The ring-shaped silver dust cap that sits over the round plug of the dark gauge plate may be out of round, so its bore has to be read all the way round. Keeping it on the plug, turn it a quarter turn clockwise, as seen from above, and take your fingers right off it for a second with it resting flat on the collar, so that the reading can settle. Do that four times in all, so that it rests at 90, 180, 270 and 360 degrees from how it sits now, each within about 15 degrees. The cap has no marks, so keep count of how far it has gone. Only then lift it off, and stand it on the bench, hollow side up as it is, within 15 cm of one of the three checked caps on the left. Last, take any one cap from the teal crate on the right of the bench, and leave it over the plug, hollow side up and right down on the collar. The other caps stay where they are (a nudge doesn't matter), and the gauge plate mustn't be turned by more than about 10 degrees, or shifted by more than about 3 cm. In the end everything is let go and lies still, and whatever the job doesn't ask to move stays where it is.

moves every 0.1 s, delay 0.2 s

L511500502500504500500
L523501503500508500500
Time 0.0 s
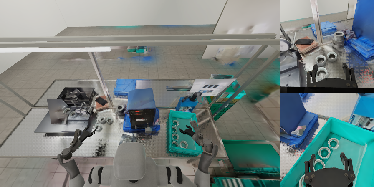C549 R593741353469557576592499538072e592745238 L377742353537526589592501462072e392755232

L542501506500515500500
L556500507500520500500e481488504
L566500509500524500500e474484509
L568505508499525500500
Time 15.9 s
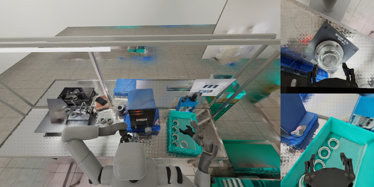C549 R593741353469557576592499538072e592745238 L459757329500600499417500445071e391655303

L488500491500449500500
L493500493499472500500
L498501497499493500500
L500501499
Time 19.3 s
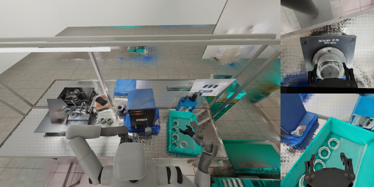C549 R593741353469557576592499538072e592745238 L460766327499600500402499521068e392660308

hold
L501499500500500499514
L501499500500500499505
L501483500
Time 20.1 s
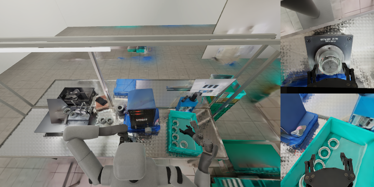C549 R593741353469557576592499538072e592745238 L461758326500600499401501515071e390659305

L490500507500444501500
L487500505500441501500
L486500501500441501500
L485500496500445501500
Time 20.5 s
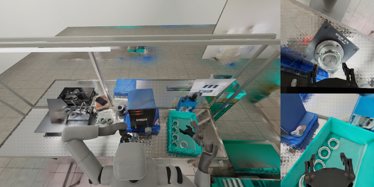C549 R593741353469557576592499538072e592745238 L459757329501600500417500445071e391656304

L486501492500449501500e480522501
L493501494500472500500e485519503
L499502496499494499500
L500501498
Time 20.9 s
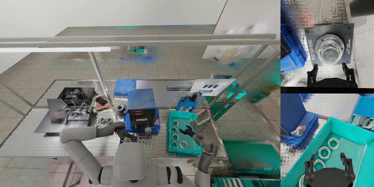C549 R593741353469557576592499538072e592745238 L454757329499600501477500403071e387660303

L500501498
L500501498
L499501498
L499501498
hold
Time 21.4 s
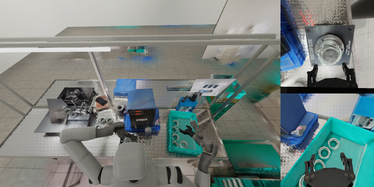C549 R593741353469557576592499538072e592745238 L454757328500600500480500402071e385661303

hold
hold
L500509501
L500517501
L503518498
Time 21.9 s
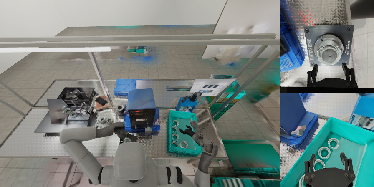C549 R593741353469557576592499538072e592745238 L454758328500600500479500402071e385662304

L508514497
L512509497e516494510
L514507497e519490509
L510505501
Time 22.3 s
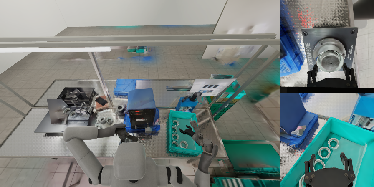C549 R593741353469557576592499538072e592745238 L456764327501600499480500402071e387665307

L509504500
L506502500e509494503
L503500501e507493500
L499499502
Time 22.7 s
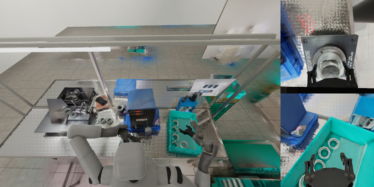C549 R593741353469557576592499538072e592745238 L460766326500600499479499402071e392663310

L500499502
hold
hold
L500500501500500500486
L500500501500500500486
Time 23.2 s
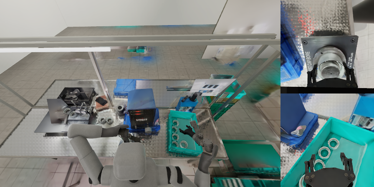C549 R593741353469557576592499538072e592745238 L460766326500600500479500402071e394661310

L500490500500500500489
L501480499500500500489e506477485
L502470501501500500489e506472479
L499466504
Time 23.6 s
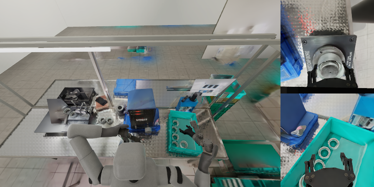C549 R593741353469557576592499538072e592745238 L460764326500600498479498402070e394659309

L492462511
L484459520
L468475535
L457492544
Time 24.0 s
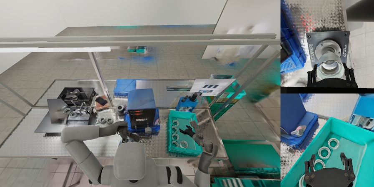C549 R593741353469557576592499538072e592745238 L458750328499600498478498402070e393651300

L451503545e474522498
L452505546e475526503
L454510544499498498490
L453510544
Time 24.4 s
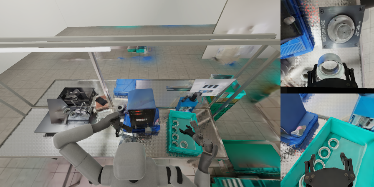C549 R593741353469557576592499538072e592745238 L441746345499600501478500402070e386653296

L453519542
L455527541e489531516
L465543531e488539519
L477555522
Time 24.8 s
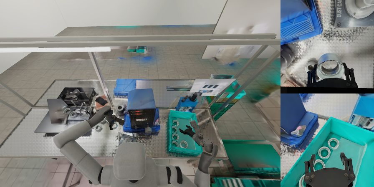C549 R593741353469557576592499538072e592745238 L423752364499600501478501402070e382661299

L489561509
L494561502
L500549497e495534510
L500537497e493532506
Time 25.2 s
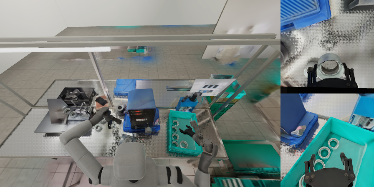C549 R593741353469557576592499538072e592745238 L414773372500600501479501402070e380674306

L503525498
L501518499
L499508501
L500503501
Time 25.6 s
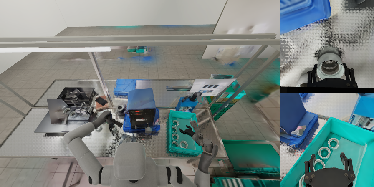C549 R593741353469557576592499538072e592745238 L414787371500600500479500402070e379684309

hold
hold
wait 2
R500509507499502500500 L501499501500500500514
R500517513497504499500
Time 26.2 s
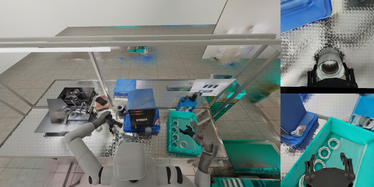C549 R593741353469557576592499538072e592745238 L414788371500600500479500402070e379685310

R499532524494508499500e502502511 L500491500
R499542533492511498500e501506519 L499483499
R495550537490513498500 L498469500e493493490
R494550541489514498500 L497460500e492490487
